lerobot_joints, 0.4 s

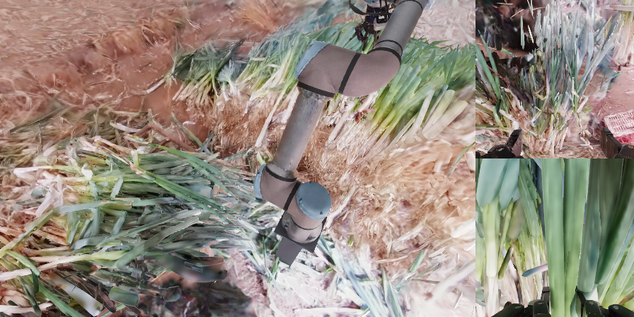R joints -2 -58 44 -79 -101 -177, 50 -1169 791, -19 -4 -98, -98 11 18, 30. L joints 71 -127 111 -104 -81 -15, 376 503 854, 52 -2 -85, 3 100 0, 88. Camera 24 8 1361, 30 -52 -80, -87 -50 0
{"right_j1.pos": -2.4, "right_j2.pos": -58.3, "right_j3.pos": 44.2, "right_j4.pos": -79.1, "right_j5.pos": -101.0, "right_j6.pos": -176.5, "right_grip.pos": 35, "left_j1.pos": 71.0, "left_j2.pos": -127.2, "left_j3.pos": 111.4, "left_j4.pos": -103.6, "left_j5.pos": -81.1, "left_j6.pos": -14.7, "left_grip.pos": 100}

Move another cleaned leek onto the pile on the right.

{"right_j1.pos": -12.0, "right_j2.pos": -50.9, "right_j3.pos": 36.1, "right_j4.pos": -80.2, "right_j5.pos": -102.1, "right_j6.pos": -190.3, "right_grip.pos": 0, "left_j1.pos": 71.0, "left_j2.pos": -127.2, "left_j3.pos": 111.4, "left_j4.pos": -103.6, "left_j5.pos": -81.1, "left_j6.pos": -14.7, "left_grip.pos": 100}
